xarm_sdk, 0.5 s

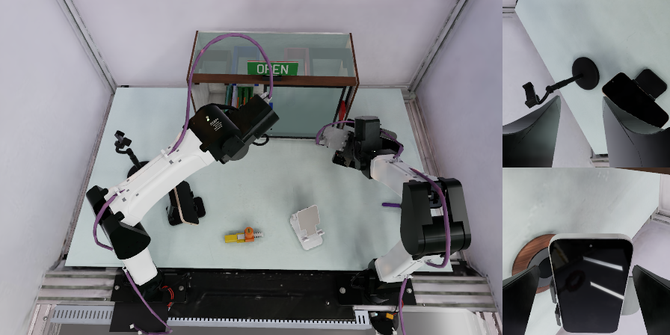R 421 -315 99, 73 -5 -68, 64 -29 71, 86. L 296 118 299, 70 19 -69, -48 -59 -65, 39. Camera -169 6 955, 51 2 -86, 2 -100 -2
right.set_servo_cartesian([421.4, -315.4, 99.3, 133.4, -10.3, 76.3])
right.set_gripper_position(844)
left.set_servo_cartesian([295.6, 117.7, 299.3, -136.9, -18.8, -56.1])
left.set_gripper_position(382)

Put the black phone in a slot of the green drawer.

right.set_servo_cartesian([436.0, -316.9, 90.6, 132.4, -10.2, 76.8])
right.set_gripper_position(846)
left.set_gripper_position(394)
